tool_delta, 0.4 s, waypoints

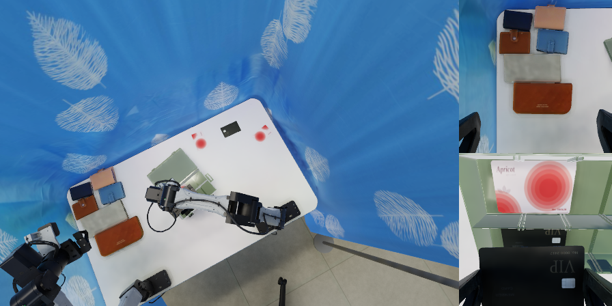R -194 1103 44, 2 100 -5, 73 2 68, 84. L -518 871 -87, -22 88 42, 88 0 47, 98. Camera 1192, -1 97 23, 100 1 0

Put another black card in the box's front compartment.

R494504519497496502497 L500500500500500500500
